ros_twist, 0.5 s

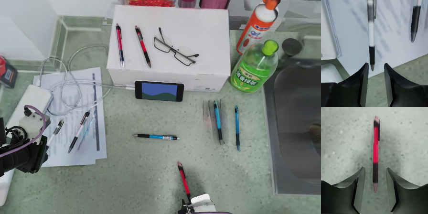R 195 -100 24, 81 30 -50, 36 -93 3, 36. L 287 337 34, 42 -15 -89, -34 -94 0, 27. Camera 220 -15 760, 31 2 -95, 8 -100 0

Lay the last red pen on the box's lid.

right_twist: {linear: {x: -0.001, y: -0.001, z: -0.017}, angular: {x: 0.00, y: 0.00, z: 0.00}}
right_gripper: {position: 0.032}
left_twist: {linear: {x: 0.006, y: 0.000, z: 0.107}, angular: {x: 0.00, y: -0.02, z: -0.01}}
left_gripper: {position: 0.028}
